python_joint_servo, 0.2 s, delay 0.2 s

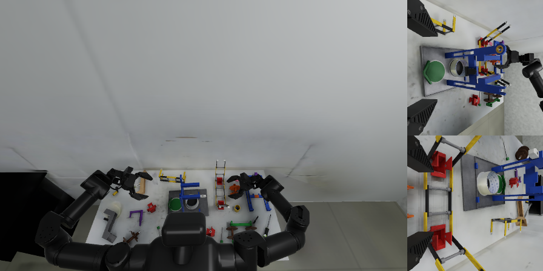R joints -47 -72 68 -85 -42 -9 65, 439 -258 69, 3 76 -65, 100 -3 0, 102. L joints 102 96 97 -105 53 4 -70, 383 224 216, -3 -82 -57, -100 4 0, 107. Camera -91 -56 1232, 67 -3 -74, -2 -100 2
right.servo_j([-0.823, -1.260, 1.187, -1.476, -0.728, -0.158, 1.133])
right.gripper.move(0.102)
left.servo_j([1.788, 1.682, 1.689, -1.824, 0.925, 0.063, -1.214])
left.gripper.move(0.107)

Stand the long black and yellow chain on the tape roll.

right.servo_j([-0.805, -1.218, 1.201, -1.482, -0.711, -0.150, 1.082])
right.gripper.move(0.077)
left.gripper.move(0.106)
